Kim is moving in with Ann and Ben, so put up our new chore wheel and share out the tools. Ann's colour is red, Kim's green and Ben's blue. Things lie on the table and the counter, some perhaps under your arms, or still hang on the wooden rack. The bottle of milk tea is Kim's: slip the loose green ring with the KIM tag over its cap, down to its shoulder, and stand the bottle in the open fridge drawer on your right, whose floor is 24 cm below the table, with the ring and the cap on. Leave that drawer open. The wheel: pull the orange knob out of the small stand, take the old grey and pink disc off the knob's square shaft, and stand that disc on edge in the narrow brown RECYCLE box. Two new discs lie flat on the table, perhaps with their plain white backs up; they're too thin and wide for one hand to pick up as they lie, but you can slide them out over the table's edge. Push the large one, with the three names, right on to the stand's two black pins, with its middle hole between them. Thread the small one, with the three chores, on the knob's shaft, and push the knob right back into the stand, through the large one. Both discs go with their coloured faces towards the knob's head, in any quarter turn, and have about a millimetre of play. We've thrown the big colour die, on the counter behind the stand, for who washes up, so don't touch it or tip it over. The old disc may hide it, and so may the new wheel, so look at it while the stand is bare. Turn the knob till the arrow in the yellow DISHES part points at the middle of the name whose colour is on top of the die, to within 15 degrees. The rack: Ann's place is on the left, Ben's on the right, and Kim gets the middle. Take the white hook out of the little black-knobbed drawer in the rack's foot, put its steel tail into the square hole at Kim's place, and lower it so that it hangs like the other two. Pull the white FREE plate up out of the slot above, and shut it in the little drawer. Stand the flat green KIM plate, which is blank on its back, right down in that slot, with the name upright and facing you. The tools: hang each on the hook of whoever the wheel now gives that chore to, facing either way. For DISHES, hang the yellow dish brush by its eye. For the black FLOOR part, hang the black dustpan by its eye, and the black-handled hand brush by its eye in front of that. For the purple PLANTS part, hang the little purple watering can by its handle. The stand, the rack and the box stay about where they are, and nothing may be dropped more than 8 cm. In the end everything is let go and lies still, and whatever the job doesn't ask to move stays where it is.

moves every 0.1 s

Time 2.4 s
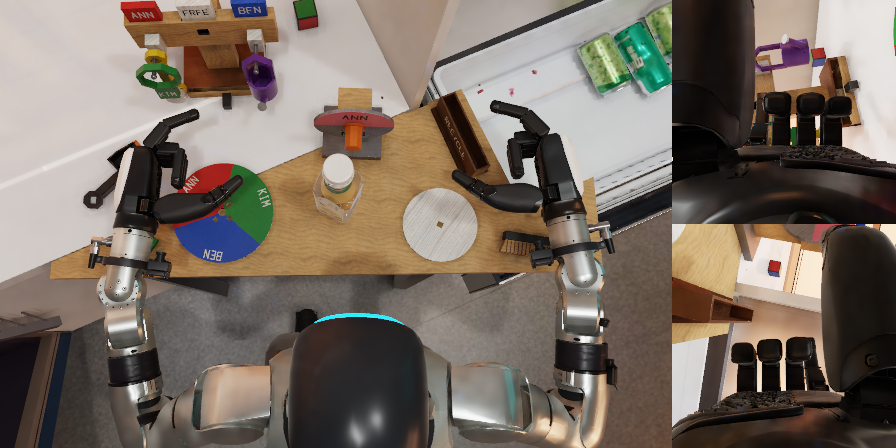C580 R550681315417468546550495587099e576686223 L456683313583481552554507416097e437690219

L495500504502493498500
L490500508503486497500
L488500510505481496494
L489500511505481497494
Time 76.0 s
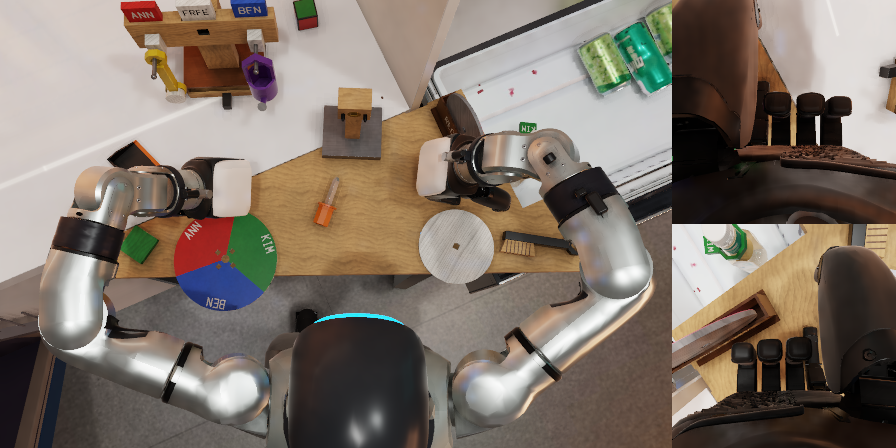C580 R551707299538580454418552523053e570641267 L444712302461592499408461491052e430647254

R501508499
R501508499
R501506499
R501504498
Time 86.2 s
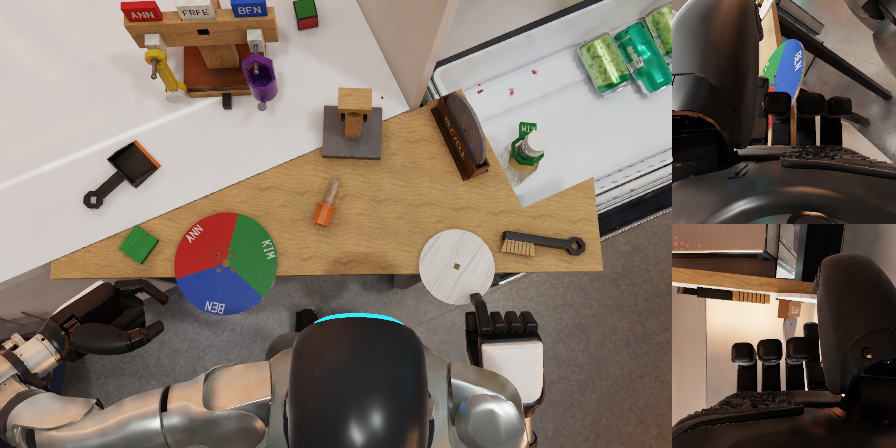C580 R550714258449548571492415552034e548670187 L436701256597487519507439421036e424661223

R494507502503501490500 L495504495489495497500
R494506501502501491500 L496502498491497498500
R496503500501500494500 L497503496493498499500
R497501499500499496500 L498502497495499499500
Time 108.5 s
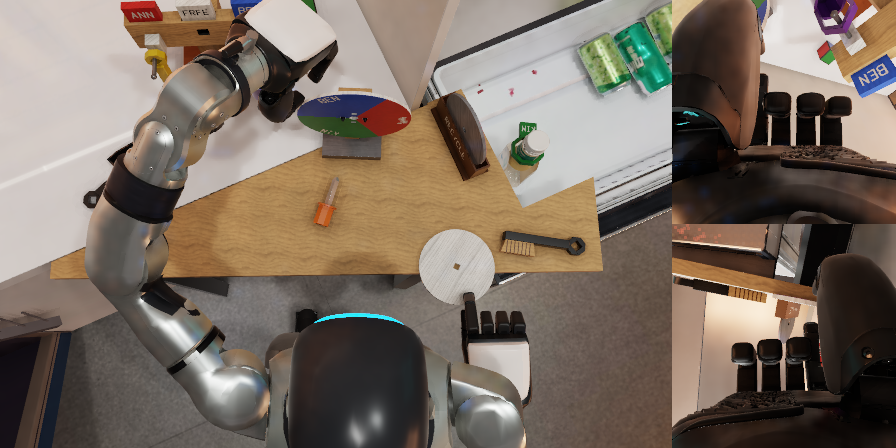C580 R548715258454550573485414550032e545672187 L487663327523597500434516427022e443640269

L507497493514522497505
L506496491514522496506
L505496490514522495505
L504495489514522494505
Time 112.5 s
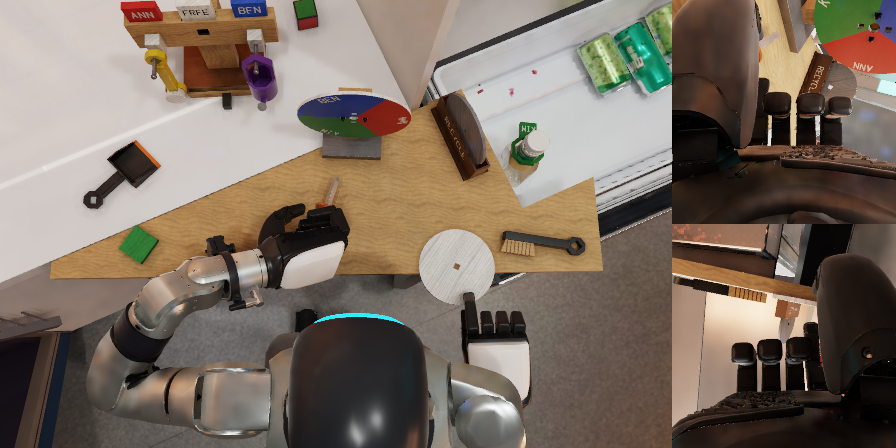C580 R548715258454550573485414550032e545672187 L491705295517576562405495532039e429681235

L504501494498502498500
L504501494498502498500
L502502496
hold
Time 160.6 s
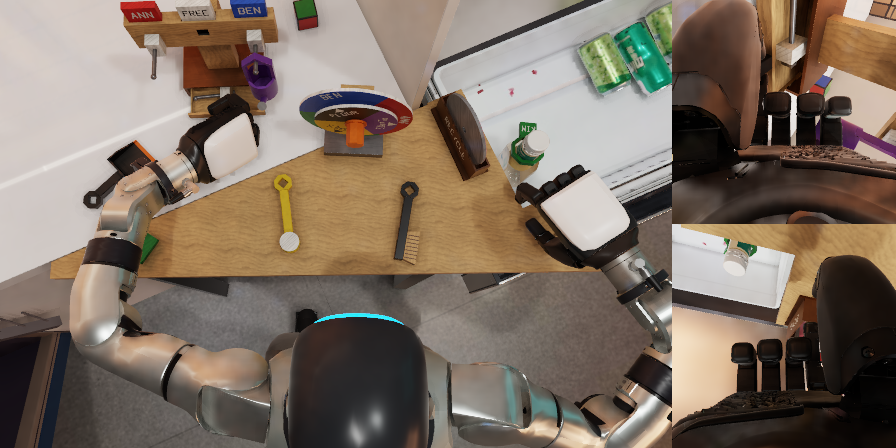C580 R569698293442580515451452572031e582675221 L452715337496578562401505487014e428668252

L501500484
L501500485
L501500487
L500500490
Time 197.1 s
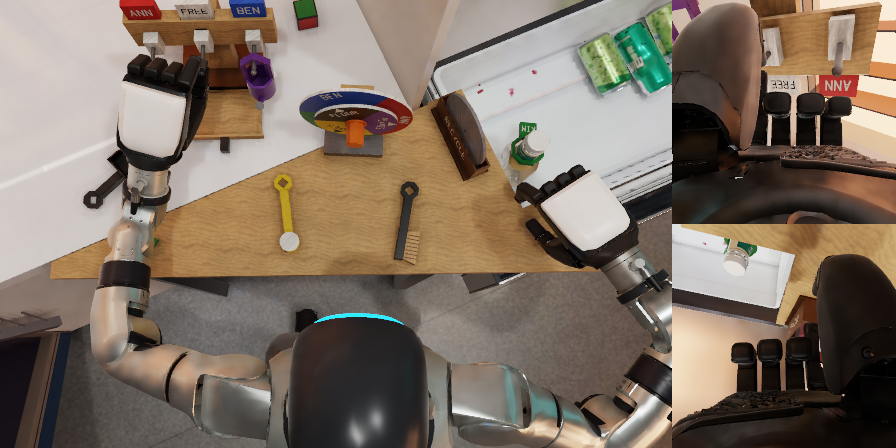C580 R569698293442580515451452572033e582675221 L452676343551521584484598485004e430680247

L500503500
L500502500
hold
hold
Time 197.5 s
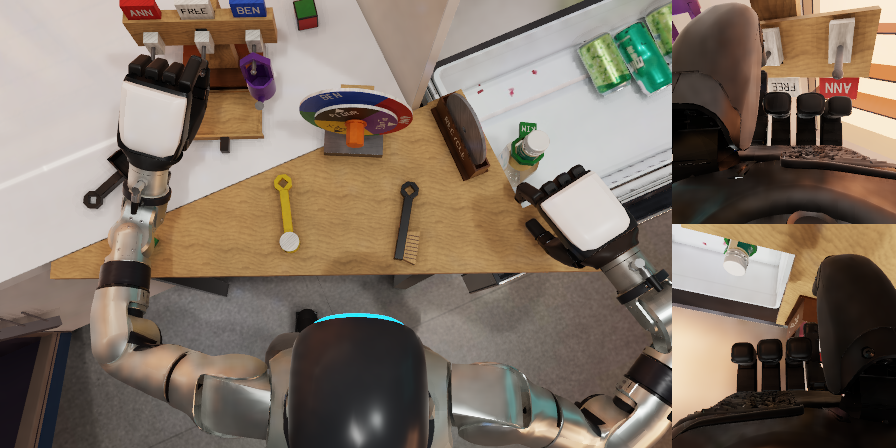C580 R569698293442580515451452572033e582675221 L452677343550522583483597484004e430680247

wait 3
L500500500501500500526
L500500500501500500526
L500500500500499500515
L501495499502500499505
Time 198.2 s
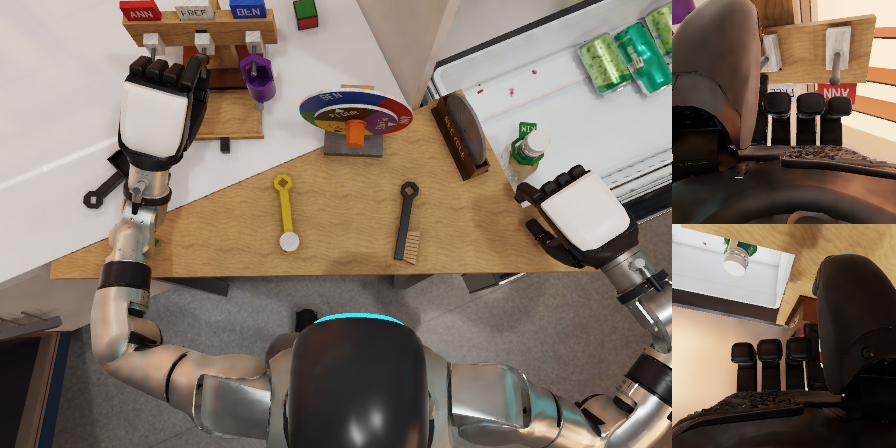C580 R569698293442580515451452572033e582675221 L451678343549524584483597482018e430680247

L502495499
L500494499
L500495500
L500496500
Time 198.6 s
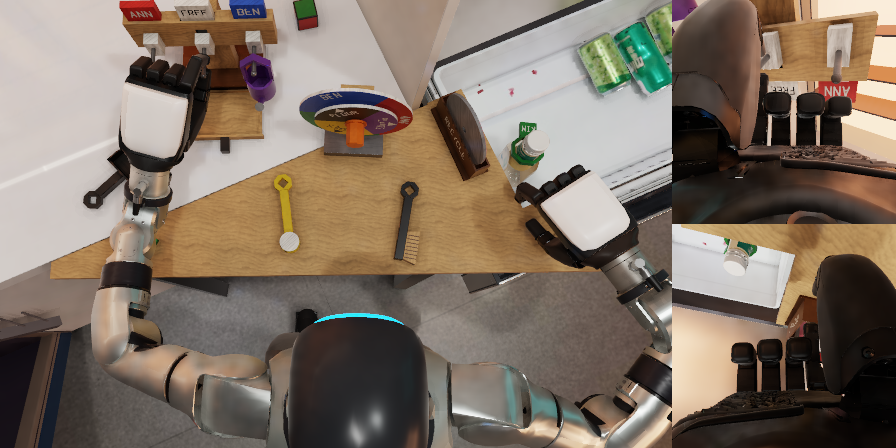C580 R569698293442580515451452572033e582675221 L452678343550523584483597484018e430680247

L501498500
hold
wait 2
L487497497
L475494494
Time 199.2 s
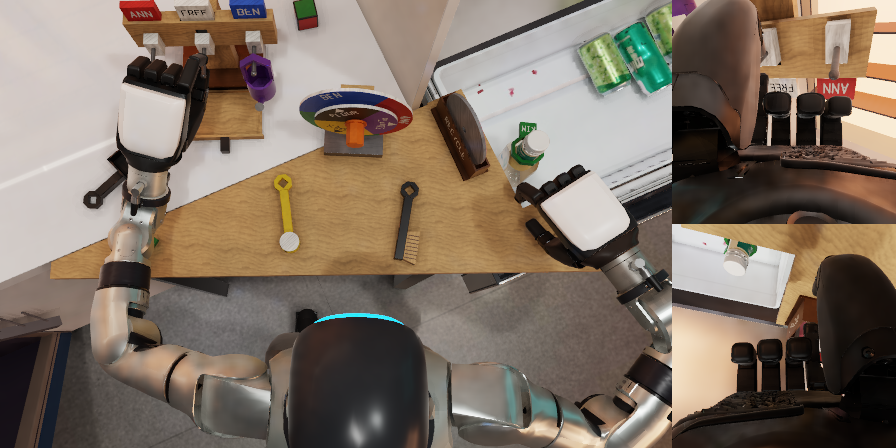C580 R569698293442580515451452572033e582675221 L450677342550522584483597484018e430679247

L474485492502496503500
L480477491505492506500
L494471493508489510506
L504469496510488513506
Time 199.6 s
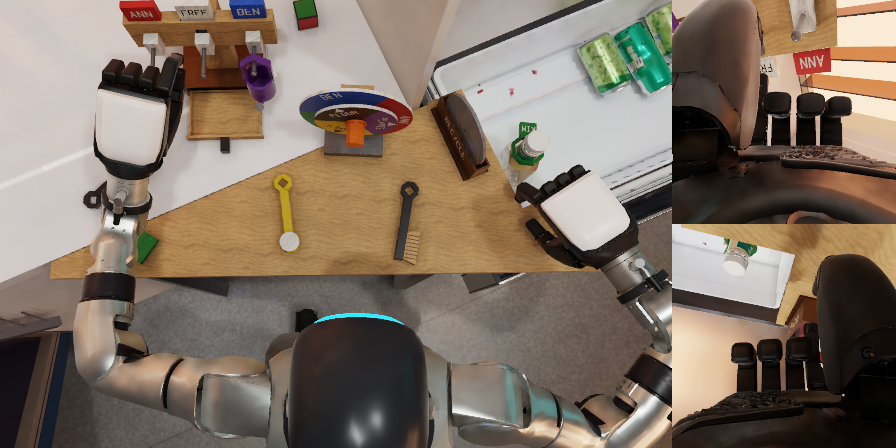C580 R569698293442580515451452572033e582675221 L444670339541521589477597488020e427676243

L508472498511489516508
L508476499510489519507
L507483501509491521509
L506487502508491522507
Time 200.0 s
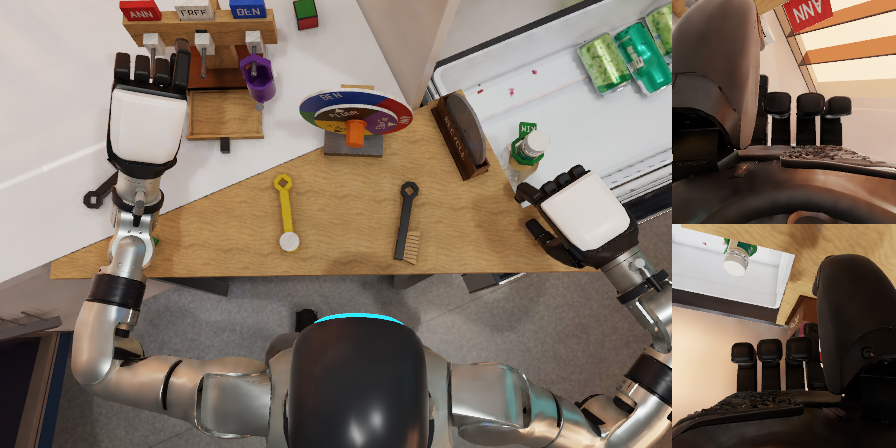C580 R569698293442580515451452572033e582675221 L447661339527516595459591496027e427674242

L506492503507493522509
L507497503507494523507
L506499504506494523510
L504501505506494523508
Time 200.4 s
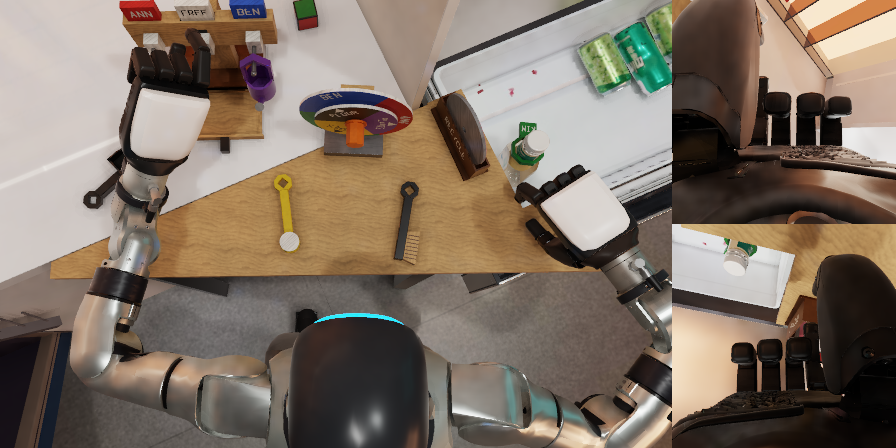C580 R569698293442580515451452572033e582675221 L450657340518513598438578501034e427673244

L502503505506494523510
L502504506506494523508
L501504506506494524512
L501504505505494523510
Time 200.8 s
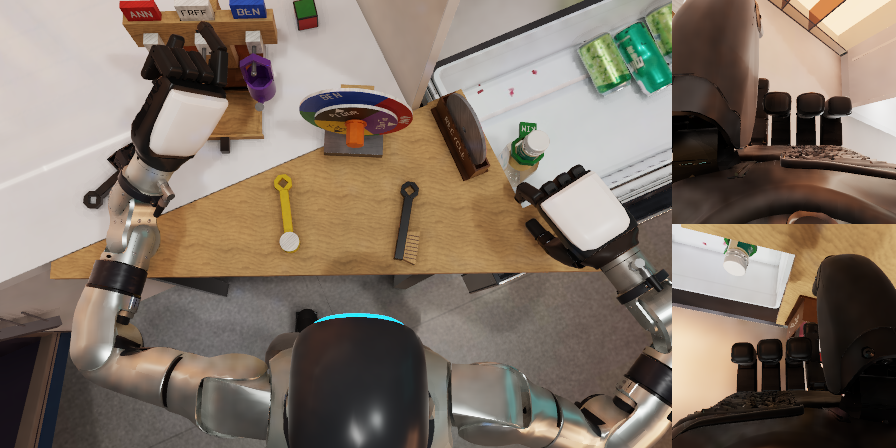C580 R569698293442580515451452572033e582675221 L452656342510508599420559504043e427672246

L500505505505494523510
L500504505505494523507
L500504505505493523505
L499504505505493523500
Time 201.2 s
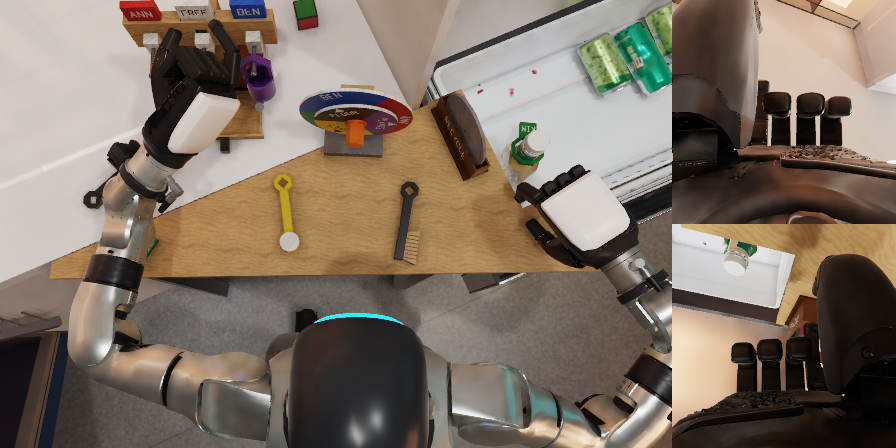C580 R569698293442580515451452572033e582675221 L454656343503503600407536502048e427670248

L500503504505493522500
L499503504505493522500
L499503504505493523500
L500503504505494523500
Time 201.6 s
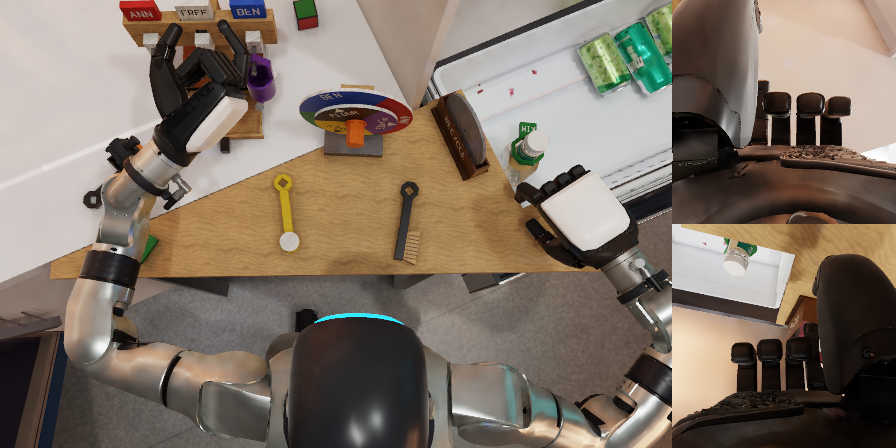C580 R569698293442580515451452572033e582675221 L455656344498497600401511498048e427668248

L498503503503495515500
L496503502501497507500
L495501501500498502500
L495500501
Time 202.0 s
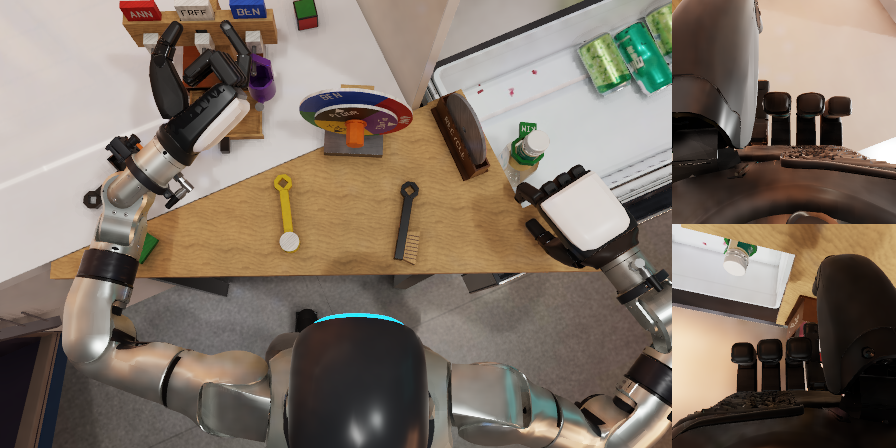C580 R569698293442580515451452572033e582675221 L455656344496495600400502496048e427668249

L496500501
L496501501
L497500501
L497500501
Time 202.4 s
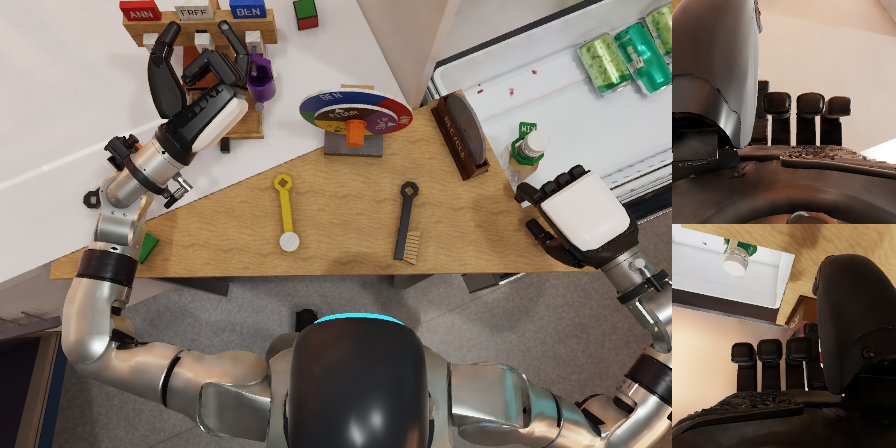C580 R569698293442580515451452572033e582675221 L455657344495495600400501495048e427667249

hold
hold
hold
hold
L497502505
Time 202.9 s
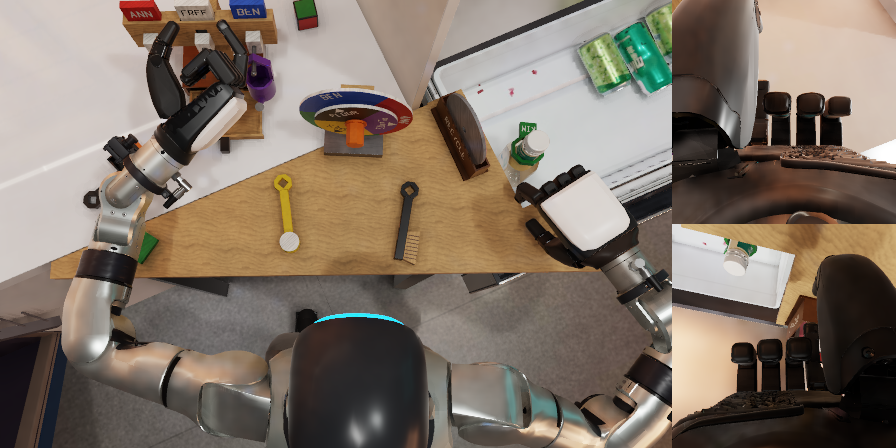C580 R569698293442580515451452572033e582675221 L454657345495495600400501495048e427668249

L493504511499500500500
L493507515
L494511515
L497511510e503496509
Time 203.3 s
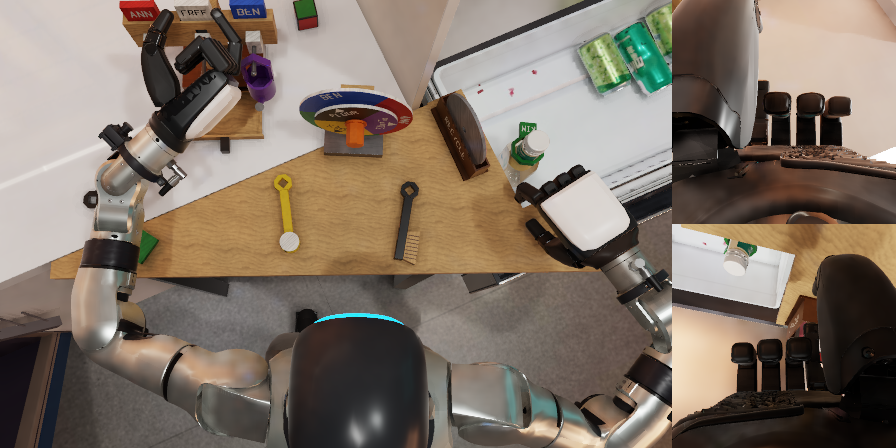C580 R569698293442580515451452572033e582675221 L452657349495494600400501495048e429669253

L499509508e502493508
L499509507
L499510508
L500507508
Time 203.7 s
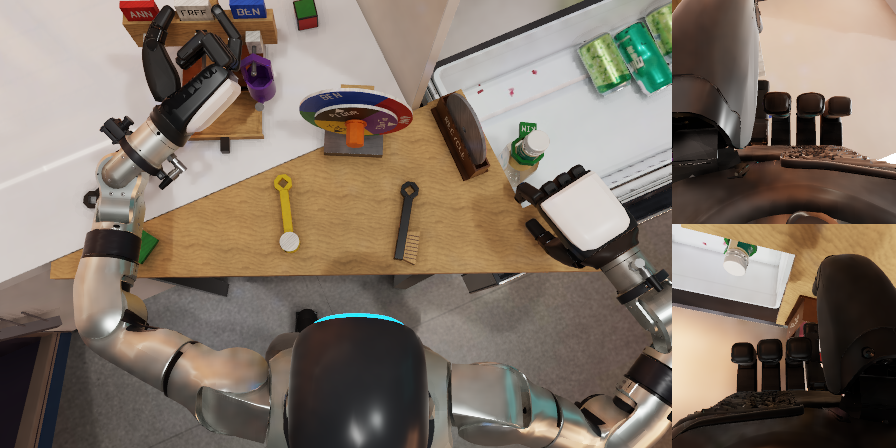C580 R569698293442580515451452572033e582675221 L452660352495495600400500495048e430668256

L501505508
L500504508
L501504506e503495507
L501503503e501494504
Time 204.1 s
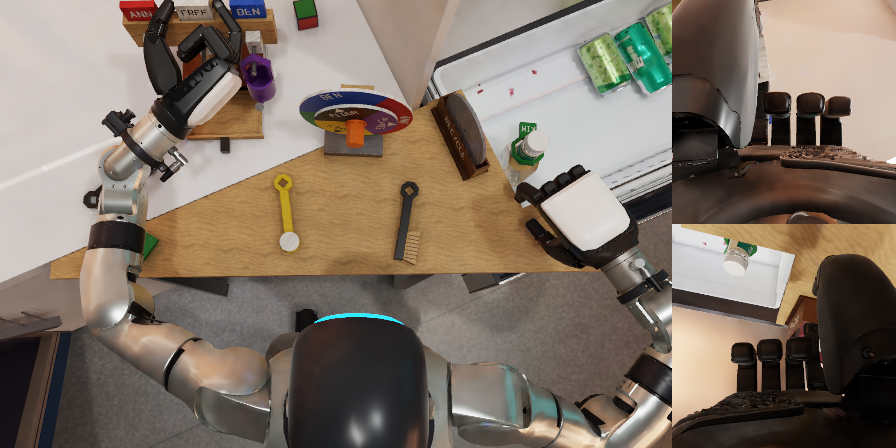C580 R569698293442580515451452572033e582675221 L452660354495495600400500495048e431669258

L501505501
L499504500
hold
hold
